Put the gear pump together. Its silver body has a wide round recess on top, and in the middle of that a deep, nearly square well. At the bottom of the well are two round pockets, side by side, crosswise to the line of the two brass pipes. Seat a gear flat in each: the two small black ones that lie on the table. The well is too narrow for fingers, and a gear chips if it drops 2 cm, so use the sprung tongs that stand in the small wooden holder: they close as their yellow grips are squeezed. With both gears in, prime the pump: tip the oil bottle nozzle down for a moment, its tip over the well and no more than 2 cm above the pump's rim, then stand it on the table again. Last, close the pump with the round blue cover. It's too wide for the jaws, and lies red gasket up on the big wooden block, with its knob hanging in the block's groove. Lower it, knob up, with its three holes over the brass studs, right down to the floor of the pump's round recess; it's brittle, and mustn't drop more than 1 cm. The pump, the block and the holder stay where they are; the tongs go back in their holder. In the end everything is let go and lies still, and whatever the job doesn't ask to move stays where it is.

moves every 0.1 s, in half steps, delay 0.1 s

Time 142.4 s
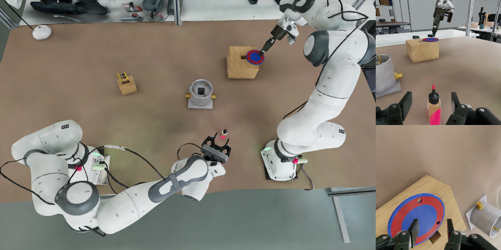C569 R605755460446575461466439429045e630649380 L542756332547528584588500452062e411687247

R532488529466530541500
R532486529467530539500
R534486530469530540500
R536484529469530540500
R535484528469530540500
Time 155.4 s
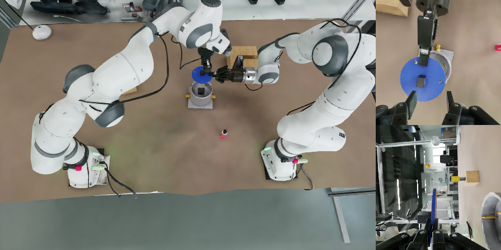C569 R524737412400497499497600498006e623634363 L516715404501600498518498402048e421657333

R506498473502500492494 L504488518
R505496482503500495494 L509486512
R505492491 L512482507
R504492500 L510482499
R502496505 L506486497
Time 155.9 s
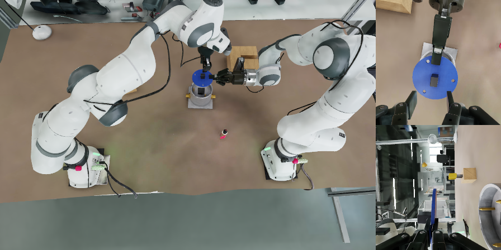C569 R525737408400500499500600500006e621632359 L517715407499600500517500402048e422659335

R501498507 L501492498
R499502506
R499502506
R499502506
R499502506 L496502498
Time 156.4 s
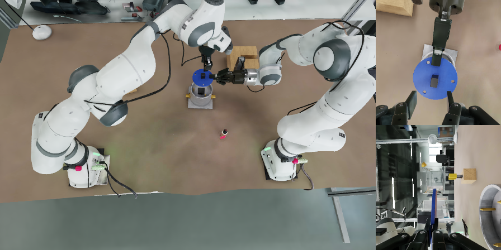C569 R525736408400501499501600501006e621631358 L517713407500600500518500402048e422659335

R498502504
R498502504
R496502503 L496502498
R496500503
R497500505
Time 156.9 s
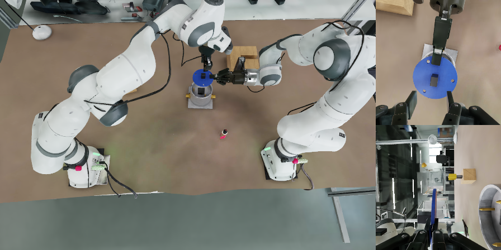C569 R525737408400500500500600500006e621631359 L517714407499600500519500402048e422659335

R497498505
R497496505
R499496502 L501496498
L501496498
L501496498
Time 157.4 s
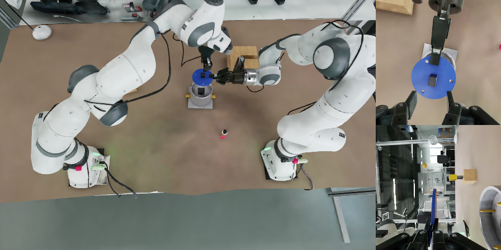C569 R525737409400500500500600500006e622632360 L517714407499600500519500402048e422659335

hold
hold
hold
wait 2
L502524501500510500500
L501546503500518500500
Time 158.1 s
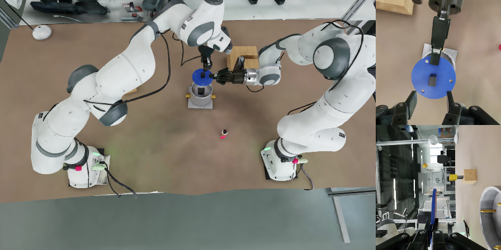C569 R525737409400499500499600500006e622632360 L517714407500600500519500402048e422659335

L500568504500524500500
L496574503500524500500
L495564502499522502500
L494552499499516502500
L494538499500512500500
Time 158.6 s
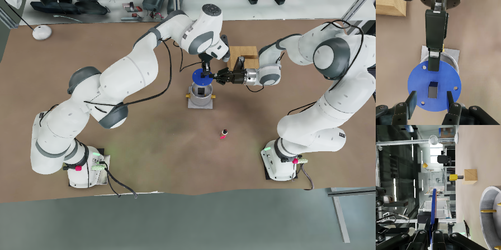C569 R525736409400499500499600500006e622632360 L517727408500600500508500400048e423659333

L496528500500510500500
L496522498500508500500
L496514498500508500500
L498514499500508500500
L498514499500506500500
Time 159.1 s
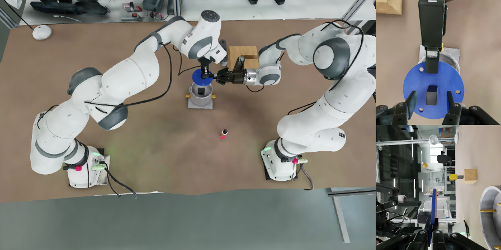C569 R525736409400499499499600500006e622632360 L517731408500600500507500400048e423659332

L500516500500506500500
L500518500500506500500
L500512500500506500500
L500508500500506500500
L502502501500506500500
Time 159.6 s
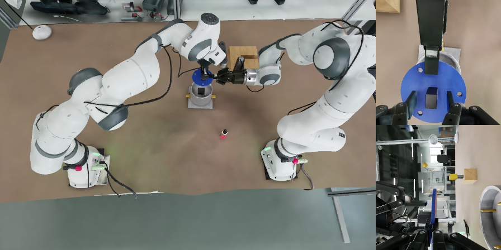C569 R525737409400499499499600500006e622632360 L516734408500600500507500400048e423659332

L502500501500506500500
L502500501500506500500
L502500501500506500500
hold
hold
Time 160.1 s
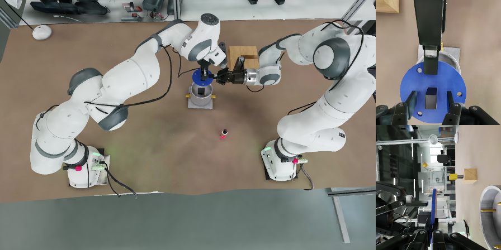C569 R525737408400499499499600500006e622632360 L516734407500600500505500400048e423659331

hold
L501498503
L501498503
L500498504500500500460
L500498504500500500460
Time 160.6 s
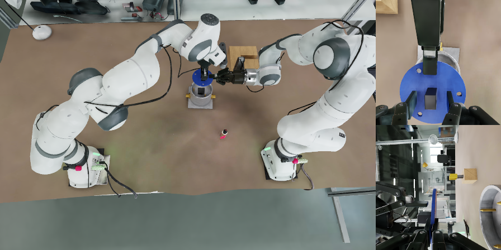C569 R525737408400499499499600500006e622632360 L517734407500600500504500400048e423659331

L500498504500500500460
L501500503500500500468
L501500503500500500483
L501500503500500500483
L501500503502500501484
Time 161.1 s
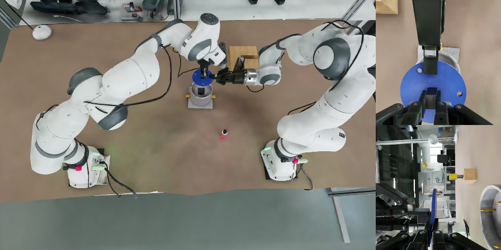C569 R525736408400500499500600500006e622632359 L517734407500600499504499400017e423659332

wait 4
R498500499500500500534
R498500499500500500534
R498500499500500500534
R500502500501500498523
R499502502501500498511
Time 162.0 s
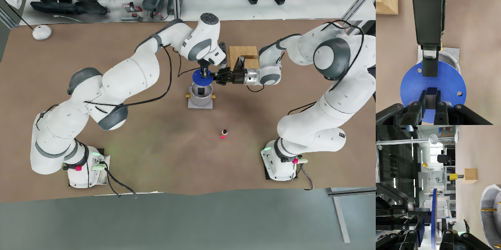C569 R525736408400499499499600500040e622632359 L517734408500600500504499400017e423659332

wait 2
R500504500
R500504500
R498504499
R500504500
R499504502
R524504502
R549504502
R577502501
R595496502
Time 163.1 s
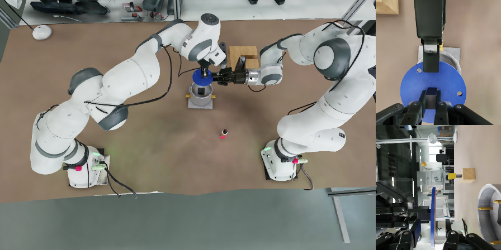C569 R529738408400502498502600501040e623631358 L517734408500600500504500400017e423659332

R604490503
R605488501
R601488499497502505500
R599488498497502505500
R593488497 L499516497500488500490
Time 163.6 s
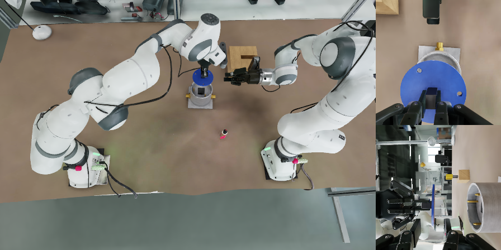C569 R549738409400502499502600501040e628630356 L517734408500600500504500400017e424659332

R588488498 L499532497500478500490
R558488498 L500552496500466500490
R530490499 L500568496500460500490
R509490496 L498576492498456499490
R500490496 L499574490497456496490
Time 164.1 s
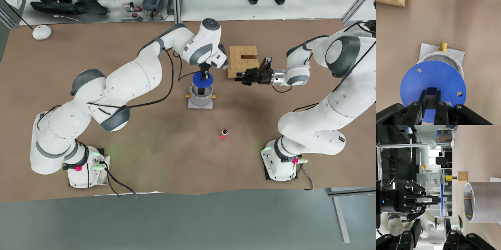C569 R560738409400501501501600501040e632630355 L517742408498600501523502403017e425661331

R500490496 L499552490496466495490e513508477
R500492496 L499542490497470494490e511506476
R501494498 L499534490497472494490
R501496498 L500532491497472494490
R502496501 L500528491497478494490
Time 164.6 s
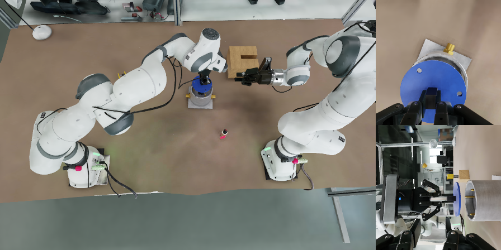C569 R560737408400500500500600500040e632630355 L517751407497600502541502409017e427664329

L499526493497486494490
L498524495497490494490
L499522493496492495490
L499522493496494495490
L499522493494494494490
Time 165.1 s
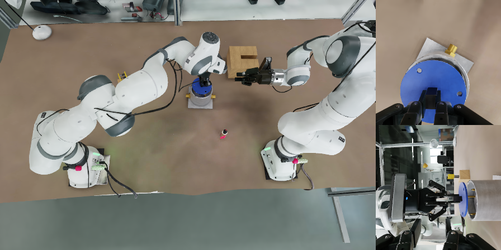C569 R560736409400500500500600500040e632630355 L517755407497600502545503411017e428665329

L501522494495496493490
L501518494495496493490
L501512494497496494490
L499508493497496494490
L500506491494496494490
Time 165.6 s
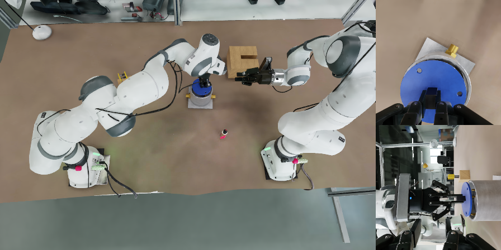C569 R560736409400500500500600500040e632630355 L517757407497600502545503411017e429666329

L498506492494496494490
L498506492494496494490
L497504494496498495490
L497502496
L497500496
